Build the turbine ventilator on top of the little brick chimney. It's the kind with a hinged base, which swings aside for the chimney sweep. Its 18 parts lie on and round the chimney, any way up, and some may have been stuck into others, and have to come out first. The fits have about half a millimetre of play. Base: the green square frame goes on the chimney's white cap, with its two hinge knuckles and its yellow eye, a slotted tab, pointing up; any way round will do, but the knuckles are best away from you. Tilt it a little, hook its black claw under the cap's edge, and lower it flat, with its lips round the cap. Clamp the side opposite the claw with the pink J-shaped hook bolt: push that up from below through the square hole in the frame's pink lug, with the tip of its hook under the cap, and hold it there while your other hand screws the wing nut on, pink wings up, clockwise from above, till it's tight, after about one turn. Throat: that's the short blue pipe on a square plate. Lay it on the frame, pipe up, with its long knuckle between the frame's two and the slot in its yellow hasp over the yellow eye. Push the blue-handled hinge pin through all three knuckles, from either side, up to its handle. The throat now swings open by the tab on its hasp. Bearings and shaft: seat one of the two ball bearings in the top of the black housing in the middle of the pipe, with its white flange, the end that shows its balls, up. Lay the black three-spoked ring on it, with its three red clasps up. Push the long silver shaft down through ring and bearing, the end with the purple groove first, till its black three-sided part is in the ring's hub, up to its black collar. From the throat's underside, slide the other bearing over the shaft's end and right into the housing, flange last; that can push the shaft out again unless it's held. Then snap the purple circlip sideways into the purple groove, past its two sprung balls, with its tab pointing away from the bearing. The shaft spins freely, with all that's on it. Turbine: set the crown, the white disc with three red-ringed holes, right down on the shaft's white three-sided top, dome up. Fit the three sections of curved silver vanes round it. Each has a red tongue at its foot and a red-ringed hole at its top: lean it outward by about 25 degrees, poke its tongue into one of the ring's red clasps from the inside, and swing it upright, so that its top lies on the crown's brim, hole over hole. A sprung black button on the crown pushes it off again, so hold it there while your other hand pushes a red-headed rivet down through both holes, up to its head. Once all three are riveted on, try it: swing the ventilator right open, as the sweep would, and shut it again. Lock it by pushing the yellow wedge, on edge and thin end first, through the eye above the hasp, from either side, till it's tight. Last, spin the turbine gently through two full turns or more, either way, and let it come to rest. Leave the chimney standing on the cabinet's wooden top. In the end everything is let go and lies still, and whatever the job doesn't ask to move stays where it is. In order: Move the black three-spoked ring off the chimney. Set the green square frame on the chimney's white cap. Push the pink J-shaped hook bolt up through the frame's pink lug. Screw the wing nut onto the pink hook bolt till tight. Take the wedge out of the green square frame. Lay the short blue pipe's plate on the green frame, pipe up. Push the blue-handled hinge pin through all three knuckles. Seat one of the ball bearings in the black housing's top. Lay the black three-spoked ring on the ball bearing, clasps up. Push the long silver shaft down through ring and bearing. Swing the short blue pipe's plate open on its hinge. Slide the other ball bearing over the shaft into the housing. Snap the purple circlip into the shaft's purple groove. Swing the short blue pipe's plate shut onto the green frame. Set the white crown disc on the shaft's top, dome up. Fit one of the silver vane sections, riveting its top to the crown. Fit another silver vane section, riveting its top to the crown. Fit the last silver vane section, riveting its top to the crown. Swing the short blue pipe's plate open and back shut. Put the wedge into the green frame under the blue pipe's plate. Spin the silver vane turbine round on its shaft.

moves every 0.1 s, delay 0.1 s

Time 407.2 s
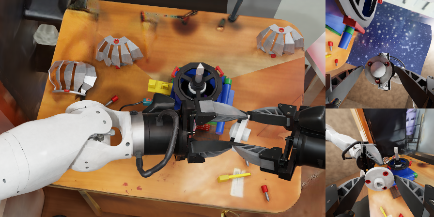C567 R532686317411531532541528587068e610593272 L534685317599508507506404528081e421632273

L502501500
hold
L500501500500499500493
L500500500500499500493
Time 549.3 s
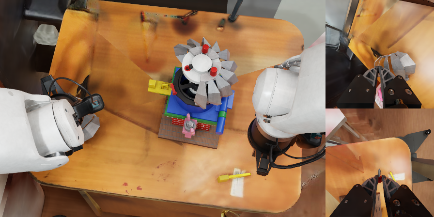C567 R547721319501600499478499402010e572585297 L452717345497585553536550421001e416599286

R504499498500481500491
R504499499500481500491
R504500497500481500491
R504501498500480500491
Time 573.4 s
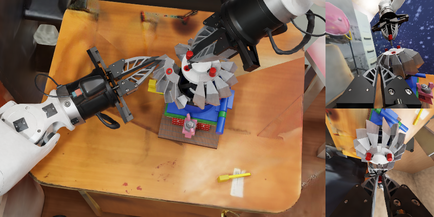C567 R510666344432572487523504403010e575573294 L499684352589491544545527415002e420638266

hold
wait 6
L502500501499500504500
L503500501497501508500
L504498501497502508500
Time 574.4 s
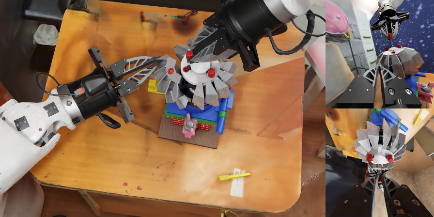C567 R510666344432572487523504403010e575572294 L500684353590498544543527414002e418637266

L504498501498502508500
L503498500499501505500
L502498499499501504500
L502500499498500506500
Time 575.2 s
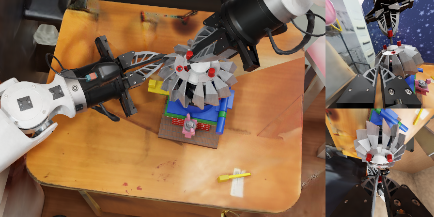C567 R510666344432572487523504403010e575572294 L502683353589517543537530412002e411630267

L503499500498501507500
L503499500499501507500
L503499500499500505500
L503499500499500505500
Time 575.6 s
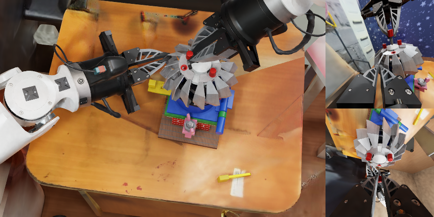C567 R510666344432572487523504403010e575572294 L503683354587527542533531411002e410627268

L503500500498500507500
L502499500499500505500
hold
hold
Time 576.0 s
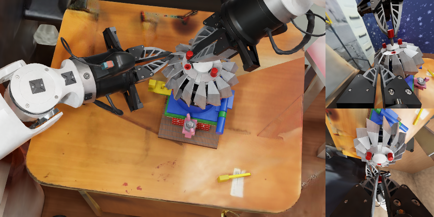C567 R510666344432572487523504403010e575573294 L504683354585533542531532411002e409626268

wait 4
R500504500498500498490
R499508501496500495490
R499510501498500496490
R499509500
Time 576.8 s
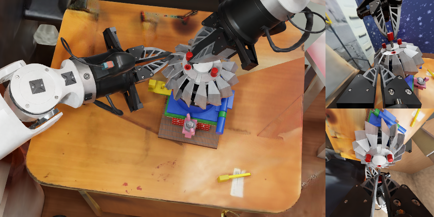C567 R510667344435574484523500403011e573573295 L504683354585533542531532411002e409626268

R501506499
R501504499
R501502500
R501504500
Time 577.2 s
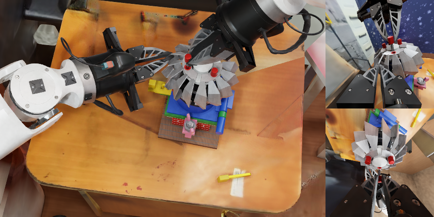C567 R510669344435574485523500403011e572575295 L504683354585533542531532411002e409626268

R501506500
R501507499
R501507499
R501507499
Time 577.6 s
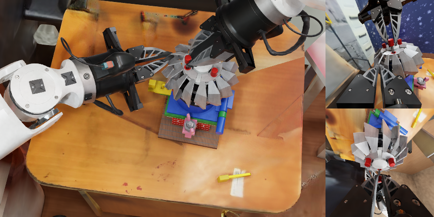C567 R510670344435574485523500403011e572576296 L504683354585533542531532411002e409626268

R501507500
R501504500
R501502500
hold
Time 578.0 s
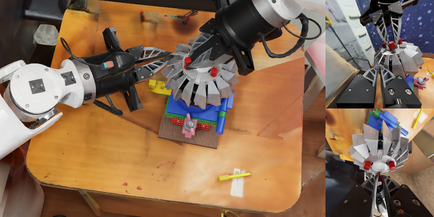C567 R510672344435574484523500403011e572577296 L504683354585533542531532411002e409626268

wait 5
R500504500
R500506500
R500504500
hold
hold
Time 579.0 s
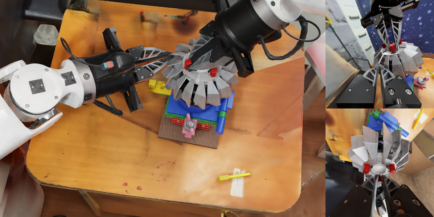C567 R510674344435574484523500403011e572578296 L504683354585533542531532411002e409626268

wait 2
R500502500
R500504500
R500505500
R500506500
R500504500
hold
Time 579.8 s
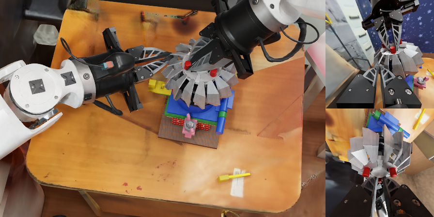C567 R510675344435574485524500403011e571579296 L504683354585533542531532411002e409626268

hold
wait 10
L501500500500501500507
L501500500500501500507
L500501500500500500505
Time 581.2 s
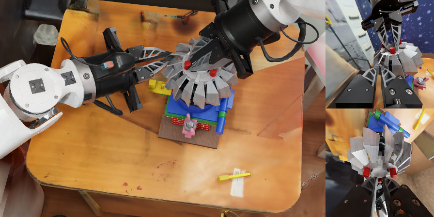C567 R510675344435574485523501403011e571579296 L505683353585532541530532410006e409626268

R500502499 L497502501
R501501499 L497502501
R501501498 L497502501
R501501498 L492500498
R501501499 L487498496
L484498495499500502500
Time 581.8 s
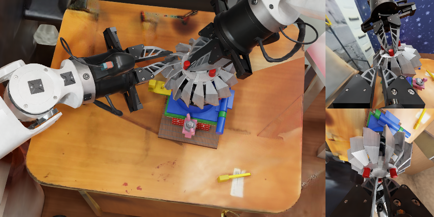C567 R510675344435574485523501403011e571579296 L503681352585532541531532410006e407625267

L486498493
L486496494
R501500499 L486496494500500502500
L485497494
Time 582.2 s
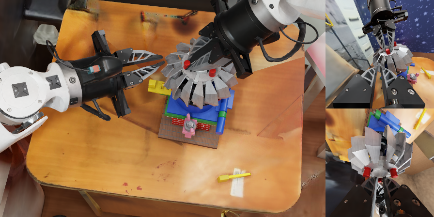C567 R510675344435574485523500403011e571579296 L498680349585534540529532410006e403622265

L490499497
R500500500500500500514 L492499496499501502500
R500500500500500500506 L491497492499503504500
L488496492499503505500
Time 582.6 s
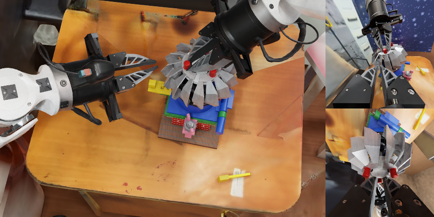C567 R510675344435575485523500403016e571579296 L496678346586535537527532409006e401620263

R499498500 L489496491499503505500
R499498500 L489497490499503504500
R499498501 L492499495500501503500
R501495502 L493501494499503505516
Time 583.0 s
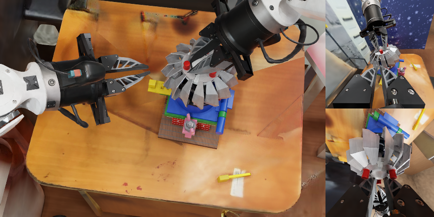C567 R510676344435575484523500403016e571579296 L493676342586540533520532408006e397616261

R503493502 L491500490498505507516
R505491503 L489498490498506508509
R503492502 L491500492498505507500
R506491502 L493502497498503506500
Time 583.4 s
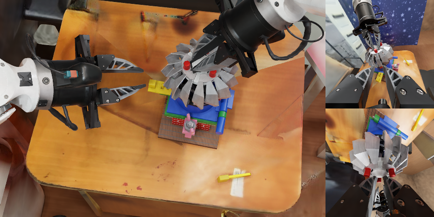C567 R512674345435575485523500403016e572578296 L491675338584548525510531406022e396613261

R509490502 L493506499497503507500
R511490503500501502500 L494506500497504507500
R511490503 L493506501497504506500
R509490503 L492506501497503506500
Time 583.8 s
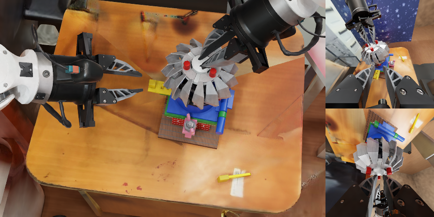C567 R516671345435574484523499403016e575577295 L490675336582555517501528404022e397612263

R510492504 L494508504497502505500
R512494504501501502500 L495510507497502505500
R513495504 L494512507496502506500
R513495503500501502500 L494511508496502506500
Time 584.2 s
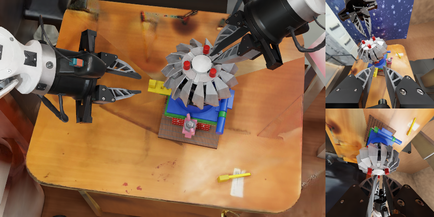C567 R521669346433573485522500402016e578577294 L490678337578561510494524403022e399612266

R513495504500502502500 L495511508497502505500
R512496504 L494510508497501505500
R512497502 L495511508497501504500
R513497503500501502500 L496512510497501504500
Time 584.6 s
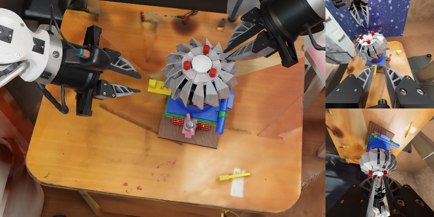C567 R527668347432572486520500402016e581577293 L489681339575566504489518402022e403612271

R514498503 L495514510497501505500e513498515
R513499503500502502500 L495513511497501505500e514497515
R512498503500502502500 L495512511496501504500
R513498503500501502500 L496512511496501504500
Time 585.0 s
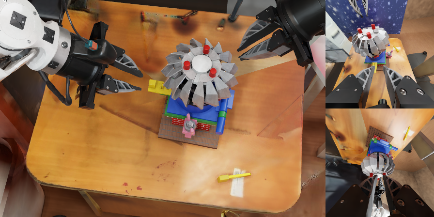C567 R533668347431571487518499402016e584579292 L490686342571570497484512402022e410612278

R512498503501501502500 L495512511497500504500
R511498503501502502500 L496512511497500503500
R511498503 L495513511497500503500
R512498503500501502500 L496513512497500504500
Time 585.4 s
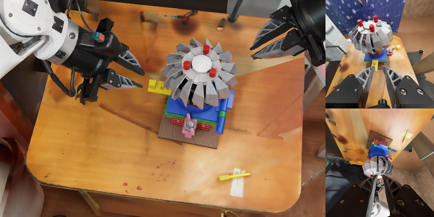C567 R539668348429570488516500401016e586581291 L491691346569572492481507402022e417614283

R512498503 L495513512497500504500
R512499503500501502500 L496513512497500503500
R511498503500502502500 L494513512497500504500
R511498503 L495513511497500504500
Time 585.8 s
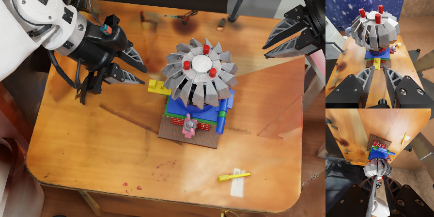C567 R543668348428568488515499401016e588583290 L491695349566574488478503402022e425615287

R509497503501501502500 L495511510498499503500
R507498503 L493507507
R508498503500501502500 L493504503
R507498503 L495503500
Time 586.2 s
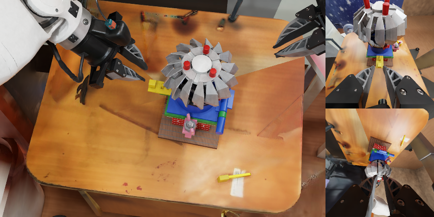C567 R548668349427567489513499401016e590585290 L491697352564576486478501402022e433616289

R507498503 L496502500
R505498502501501502500 L496502500
R505498503 L495503501
R505498502 L495503501
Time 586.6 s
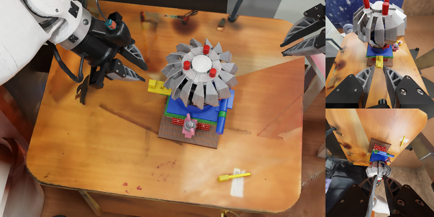C567 R551668349426566490512499401016e590586289 L491697352564576486478500402022e433616289

R504497502 L495502501
R503498502500501501500 L496502500
R503498502 L496502500
R503498502 L496503501
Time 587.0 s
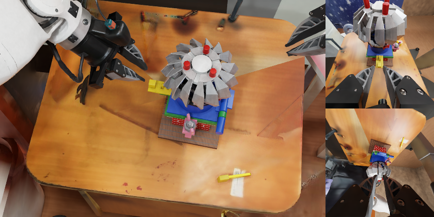C567 R553668349425566490512498401016e591588289 L491697351564576486478500403022e433616289

R503498502501501502500 L495503501
R502498502 L496502500
R503498502 L496502500
R502497503 L495503501
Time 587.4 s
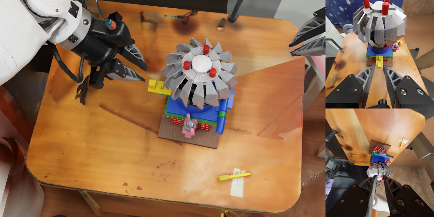C567 R554668349425565491511499401016e591589289 L491697351564576486478500403022e433616289

R502498502 L495503501
R502498502 L496502501
R503498502 L496502501
R503498502500501502500 L496502501
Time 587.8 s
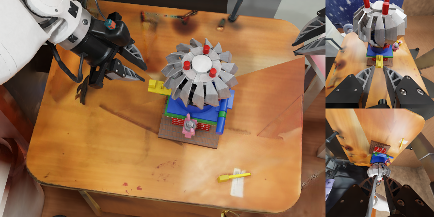C567 R556668350425565491511499401016e591590289 L491697352564576486478500402022e433616289

R501498502 L496502501
R500498502 L496502500
R499497502 L496502500
R499497501 L497502501
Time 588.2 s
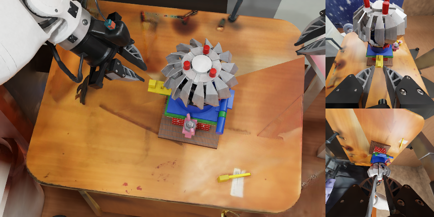C567 R556668350424564491510498401016e591591289 L491697351564576486478500402022e433616289

R499498501 L497502501
R499498502 L497502501
R499498502 L497502500
R498497502 L498502500
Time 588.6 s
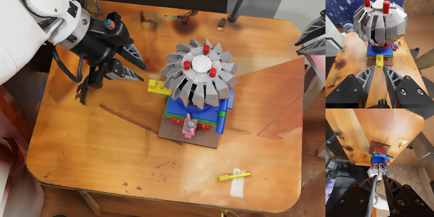C567 R557668350424564491510498401016e591591289 L491697352564576486478500402022e433616289

R498497501 L497502500
R498498501 L497502500
R498498501 L497502500
R499498502 L497502500
R499498501 L497502500
R499497501 L497502500
R498497501 L497502500
R499497502 L498501500
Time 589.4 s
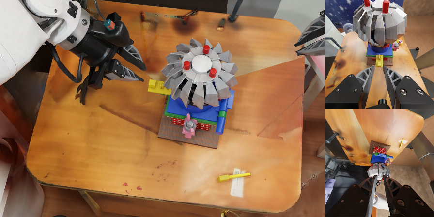C567 R556668350424564491510498401016e591591289 L490698352564576486478500402022e433616289

R499498502
R499498502
R498498501
R498498501
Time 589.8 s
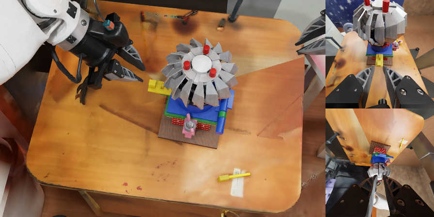C567 R557668350424564491510498401016e591591289 L490698352564576486479500402022e433616289

R498498501
R498498501
R498498501
R499497501
R499497502
R499498502
R499498502
R499498501
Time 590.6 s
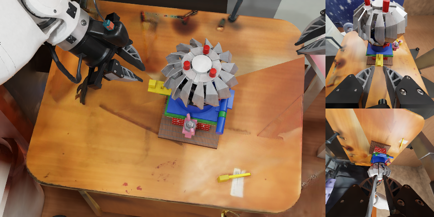C567 R557668350424564491510498401016e591591289 L490698352564576486479500402022e433616289

R498498501
R498498501
R498498501 L502503500
R499497501 L505507499
R499497501 L507508498
R499498502 L505507499
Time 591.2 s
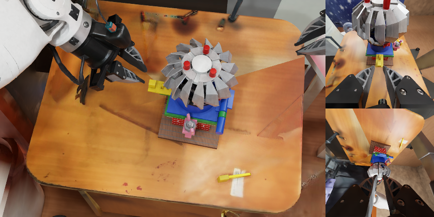C567 R557668350424564491510498401016e591591289 L491699351564576486479500402022e434617289

R499498501 L503504500500501499500
R499498501 L503504499
R499498501 L503504499
R499498501 L505504499
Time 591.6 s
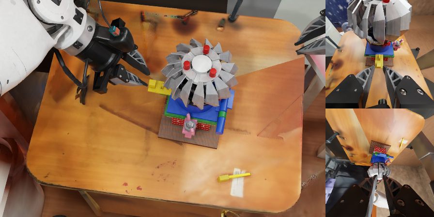C567 R556668350424564491510498401016e591591289 L493702351564576486478500402022e437619289

R499498501 L505504500
R499498501 L504504500
R499499501 L503503500
L502503499
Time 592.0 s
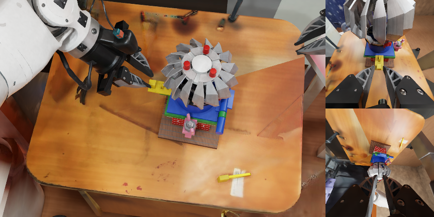C567 R556668350424564491510498401016e591591289 L494703351564575486478500402022e438619289

L502503499
L503503499
L504503500
L503503500500500499500
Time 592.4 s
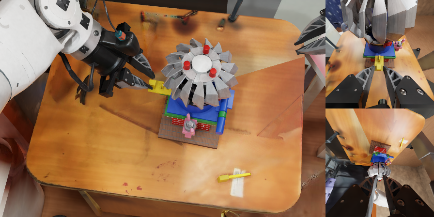C567 R556668350424564491510499401016e591591289 L495704351564575486478500402022e439620289

L502504499
L502503499
L504502499
L503501500
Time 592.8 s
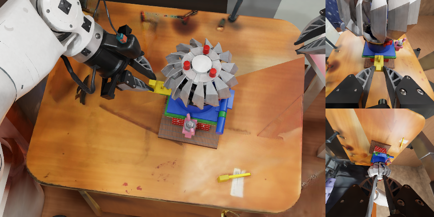C567 R556668350424564491510499401016e591591289 L496706350564575486478500402022e441621289

L503501500
L503501500
L502501500
hold
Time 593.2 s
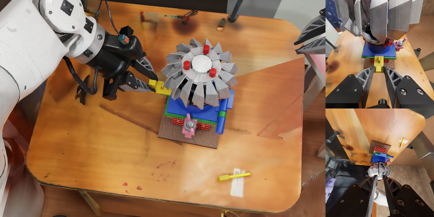C567 R556668350423564492510499401016e591591289 L496706350565575486478500402022e442621289

L501500500500500500493
L501500499500500500493
L501500499500500500488
L500500500500500500490
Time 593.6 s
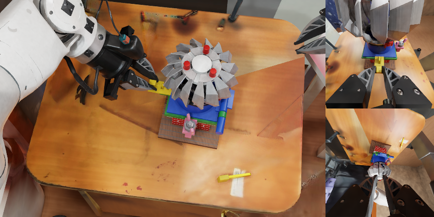C567 R556668350423564492510499401016e591591289 L496706350565575486479500402014e442621289

L500500500500500500492
L500500500500500500495
L500500500500500500495
hold
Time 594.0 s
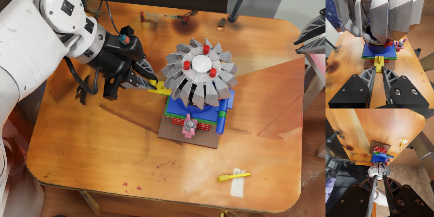C567 R556668350423564492510499401016e591591289 L496706350565575486479500402012e441621289

hold
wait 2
L501494500500500502490
L501489500501500505490
L502486501502501505490
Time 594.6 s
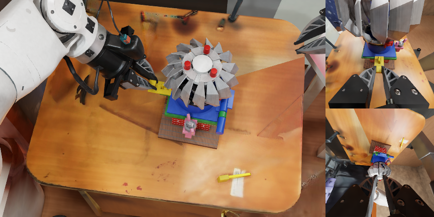C567 R556668350423564492510499401016e591591289 L496705350562577486479499402012e439620289

L503485500502501505490
L503483501502501506490
L504484501501501504490
L505485500501501504490
